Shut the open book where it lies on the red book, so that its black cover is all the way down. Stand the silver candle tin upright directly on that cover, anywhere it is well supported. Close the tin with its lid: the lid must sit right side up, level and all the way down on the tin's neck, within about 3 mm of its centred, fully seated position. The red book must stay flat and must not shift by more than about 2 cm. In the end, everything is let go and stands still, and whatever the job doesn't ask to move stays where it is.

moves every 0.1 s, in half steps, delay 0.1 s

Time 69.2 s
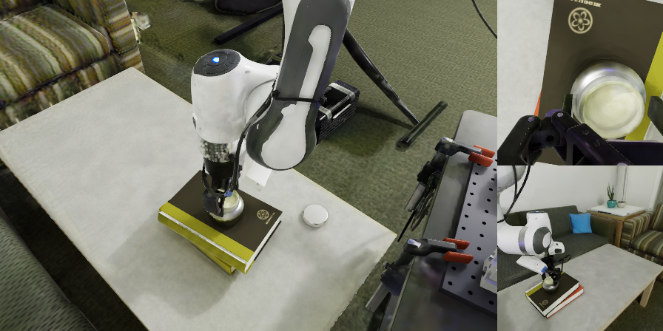C547 R487659369501600500462501408080e546498359

R582434519498508498505
R639458528497512495500
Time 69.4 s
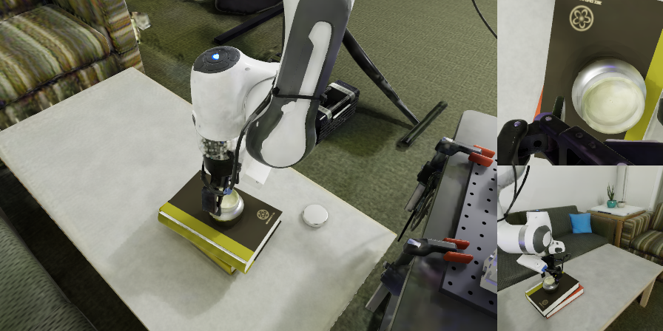C547 R488657369500600501461501408089e547496359

R679482534495514493500
R697512533493516493500
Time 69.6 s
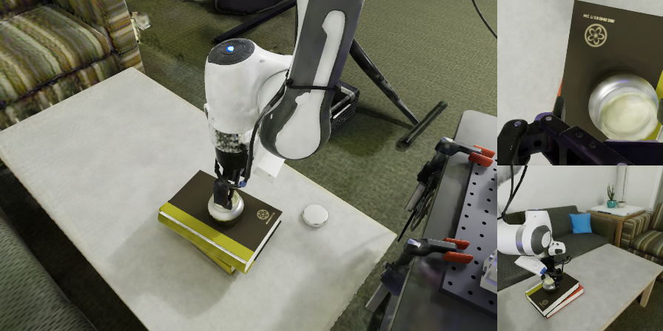C547 R496656373502600501459502409089e549493361

R698530527493518495500
R685544523492518497500
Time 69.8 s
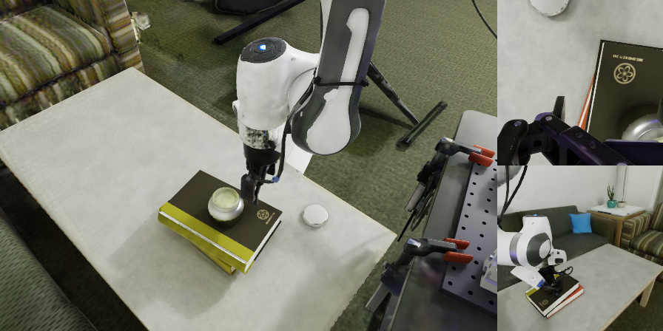C547 R511658377504600500455502411089e551493363

R669558517492516497500
R636570509492514497500
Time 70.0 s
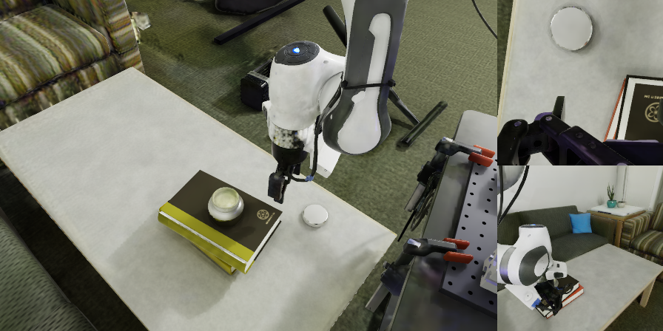C547 R525663380505600499452502412089e553495366

R608580507494512499500
R565570500494508501500
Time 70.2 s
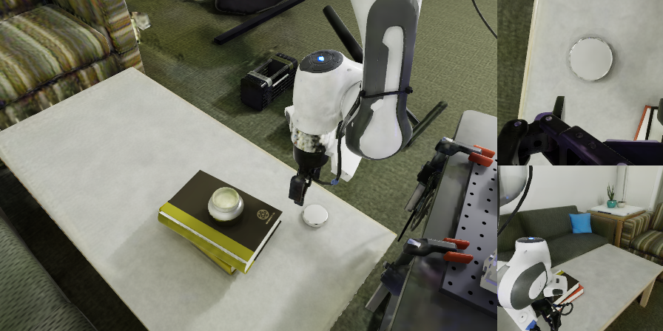C547 R536668382507600498448502414089e553500369

R531560499
R504536499
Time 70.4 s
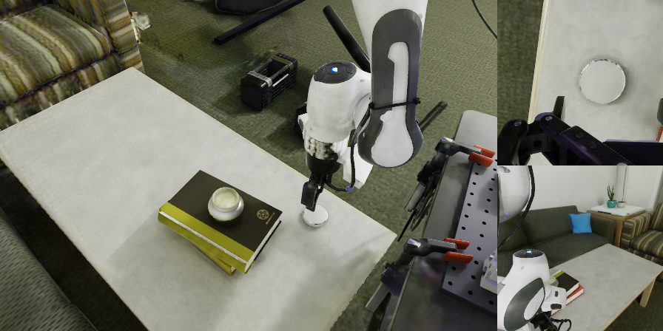C547 R543674381508600497447501415089e554505371

R494516501
R494502501
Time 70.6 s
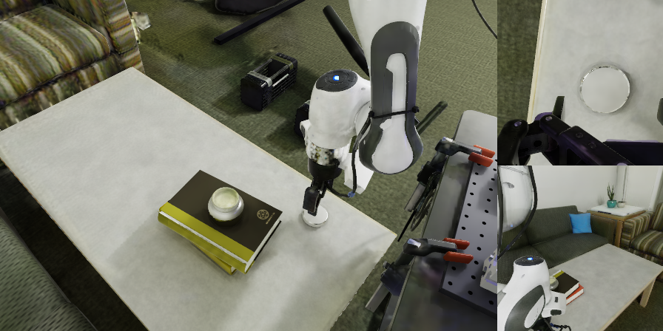C547 R543677381507600497447501415089e553508371

R494494501
R496494497
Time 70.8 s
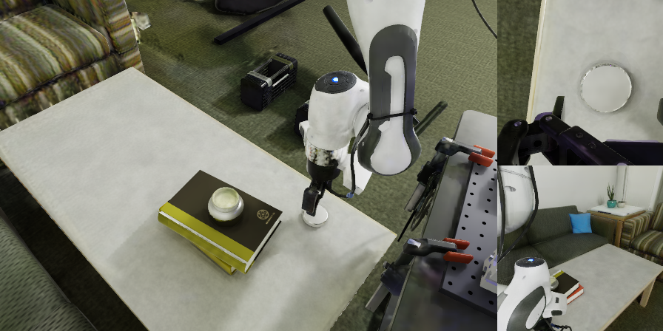C547 R543678382507600497447501415089e553509371

R499494496
R501494496
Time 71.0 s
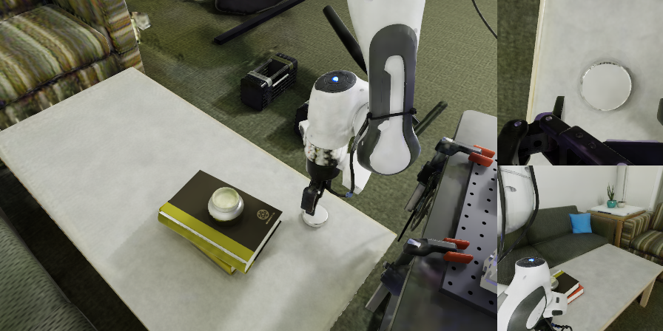C547 R542678382506600497446501416089e554509372

R503494496
R503494496
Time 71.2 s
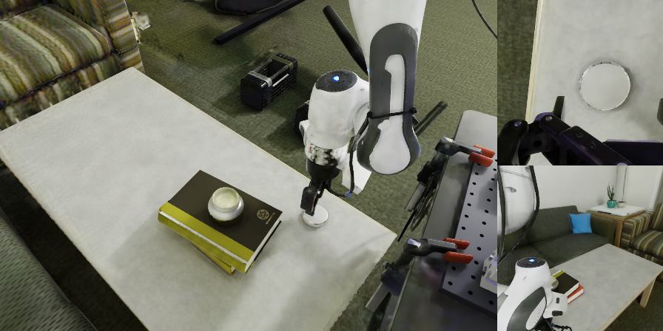C547 R542678382506600496445500416089e555509373

R503494496
R503494496
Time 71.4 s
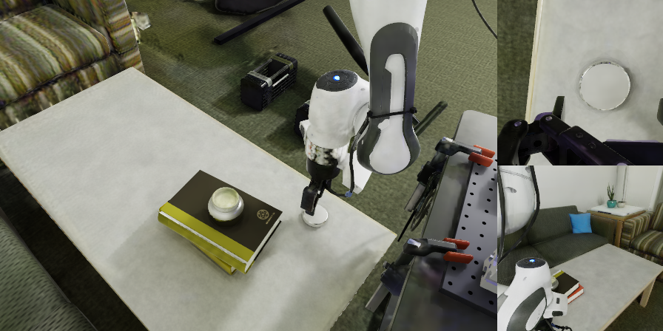C547 R542678382506600496446499416089e555509373

R503494496
R504494499
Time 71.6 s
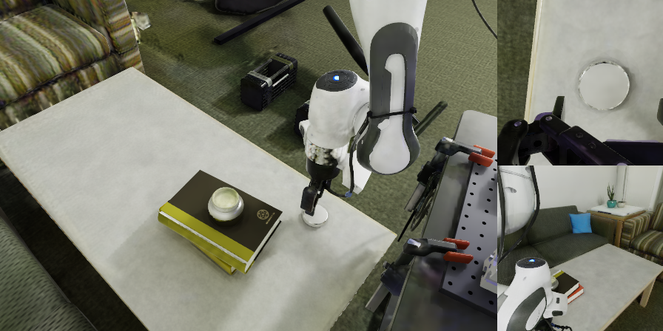C547 R542678382505600496446499416089e555509373

R504494499
R504496499
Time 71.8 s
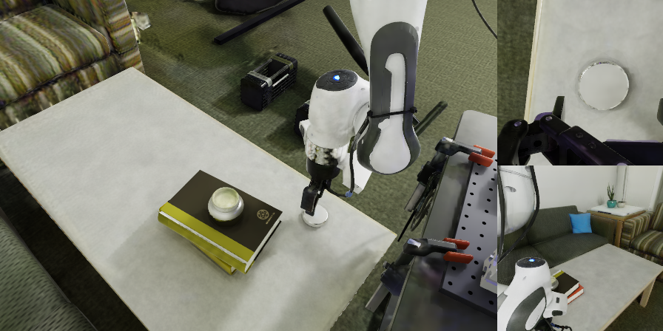C547 R542678382506600496446499416089e555509373

hold
hold
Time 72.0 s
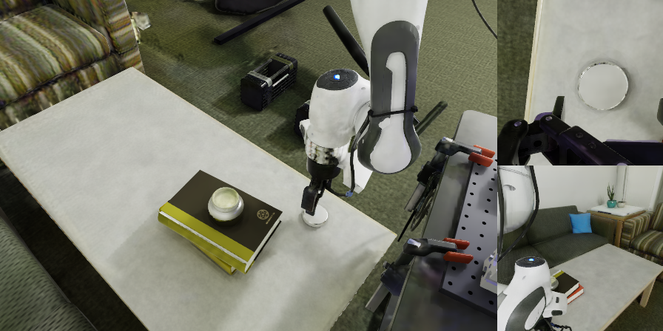C547 R542677381506600495446499416089e555509373

hold
hold
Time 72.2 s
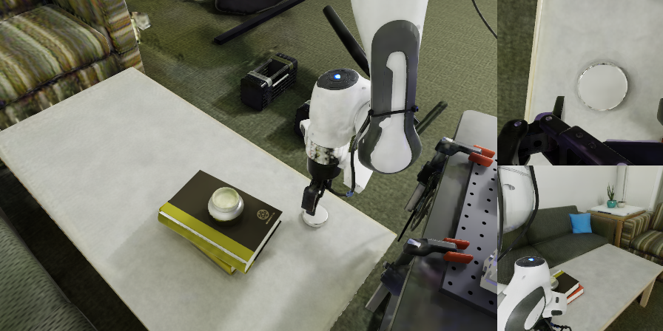C547 R542677381506600495446499416089e555508373

hold
R502522502
R502544502
R502570502
R502592502
